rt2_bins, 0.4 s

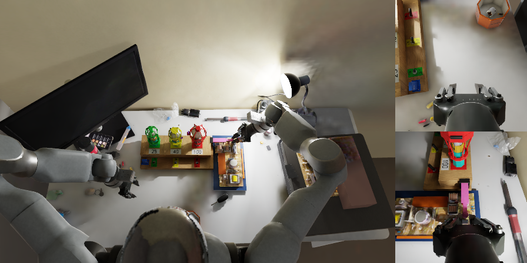R 551 -245 52, 1 51 -86, 100 -2 0, 16. L 311 189 70, -2 -26 -97, -98 18 -3, 48. Camera -20 -39 1305, 44 -3 -90, -2 -100 2

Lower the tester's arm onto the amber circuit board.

0 128 128 126 127 129 128 168 128 128 128 128 128 128 136
